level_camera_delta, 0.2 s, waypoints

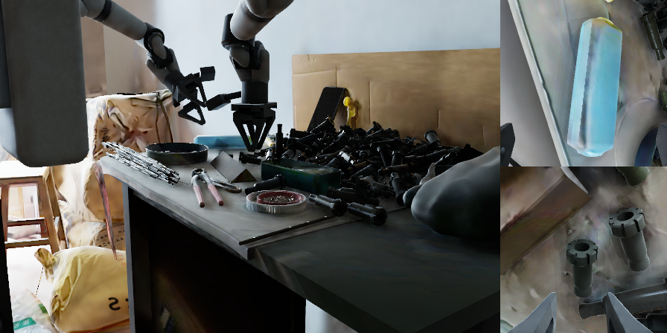R 10 167 1030, 0 100 -1, 41 1 91, 31. L -127 122 1300, 64 67 -38, 15 -59 -79, 89. Camera 210, 0 20 98, 100 0 0

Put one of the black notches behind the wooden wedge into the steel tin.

R499502501501499500501 L500500500
